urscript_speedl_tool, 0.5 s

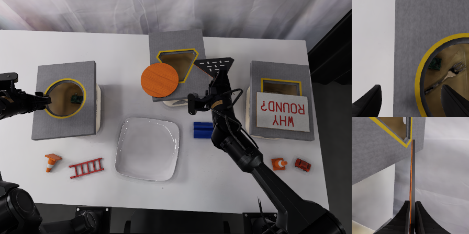R 124 610 308, 5 46 89, -3 -89 46, 5. L -470 669 262, -5 87 49, 100 0 9, 65. Camera 859, -1 96 29, 100 1 0

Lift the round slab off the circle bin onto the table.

speedl(in_tool([0.000, 0.000, 0.000, 0.00, 0.00, 0.00]), a=5) # right
rq_move(255) # right
speedl(in_tool([-0.013, 0.000, 0.024, 0.00, 0.00, 0.00]), a=5) # left
rq_move(87) # left
